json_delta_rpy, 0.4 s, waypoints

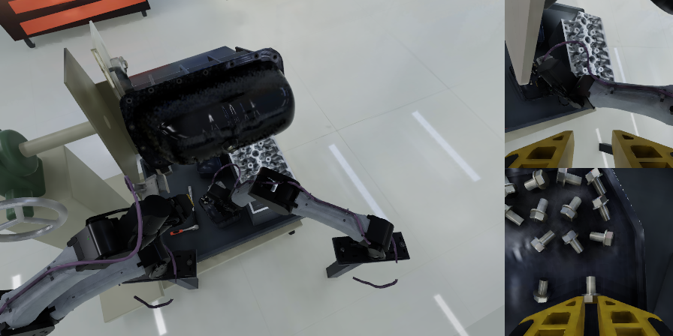R 290 143 200, 32 24 -92, 55 -83 -2, 8. L 127 212 658, 66 -39 -64, 6 -83 56, 26. Camera -158 40 1353, 47 -2 -88, -8 -100 -2

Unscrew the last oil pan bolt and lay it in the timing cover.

{"right": {"position": {"x": -2.2, "y": -0.3, "z": -2.2}, "rotation": {"roll": -1.1, "pitch": -0.9, "yaw": 1.2}, "grip": 0.00}, "left": {"position": {"x": -2.0, "y": -5.9, "z": 9.1}, "rotation": {"roll": -2.5, "pitch": -0.8, "yaw": -2.2}}}
